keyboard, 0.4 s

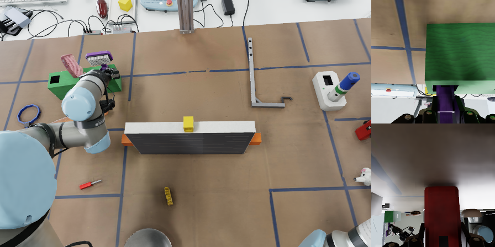R 559 754 301, -92 37 -14, 15 -1 -99, 43. L -335 696 528, -11 60 79, -99 -1 -13, 24. Camera 813, -5 91 41, 100 6 0

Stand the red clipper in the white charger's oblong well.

R> r7 x40 L> z18
